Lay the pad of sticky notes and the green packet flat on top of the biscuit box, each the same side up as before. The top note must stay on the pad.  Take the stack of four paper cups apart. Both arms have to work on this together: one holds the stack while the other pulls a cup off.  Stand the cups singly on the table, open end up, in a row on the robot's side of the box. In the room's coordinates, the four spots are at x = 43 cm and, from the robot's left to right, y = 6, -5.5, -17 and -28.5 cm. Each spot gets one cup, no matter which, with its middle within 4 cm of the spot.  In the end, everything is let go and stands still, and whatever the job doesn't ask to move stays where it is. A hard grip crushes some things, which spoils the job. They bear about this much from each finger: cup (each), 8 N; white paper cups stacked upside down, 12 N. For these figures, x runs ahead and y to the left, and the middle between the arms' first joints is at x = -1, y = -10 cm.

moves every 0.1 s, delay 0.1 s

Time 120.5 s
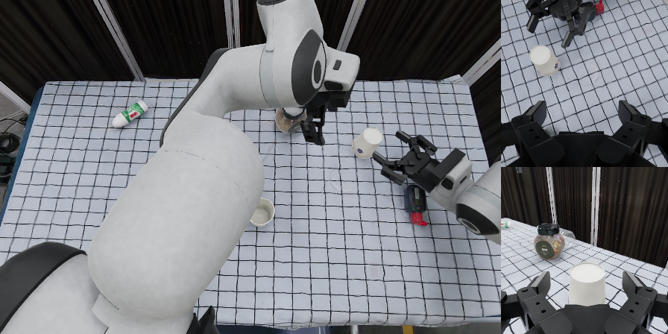C569 R583695341437521575577500564085e592583233 L539664336538591482460499408085e463582241

L506497506500502498500
L505497506
L503497505
L502498502
L502499500
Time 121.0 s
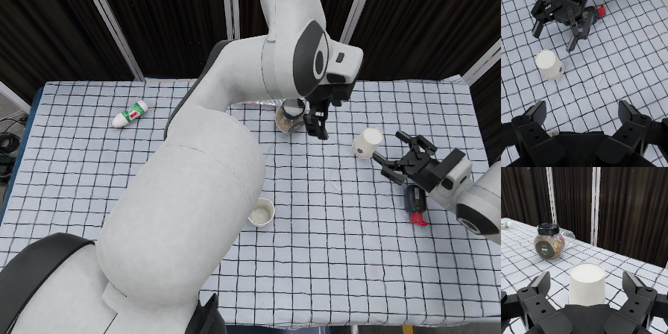C569 R583695341437521575577500564085e592583234 L541663338539590482458500409085e463585244

hold
hold
R492507510 L501500501
R484515521 L501500502
R487513518 L501500502
R488509517
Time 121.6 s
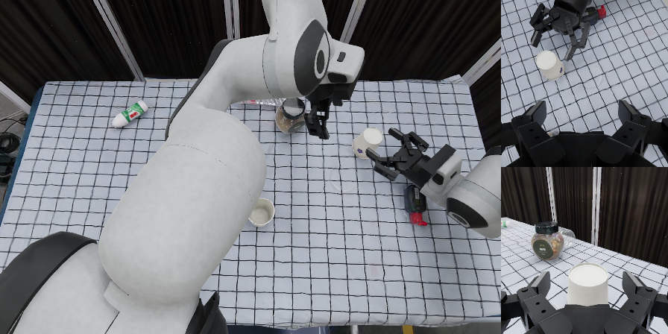C569 R579698345437521575576501564085e592586237 L541663339539590482458500409085e464586244

R490505517
R486508517
R489508513
R499501504
R502498502
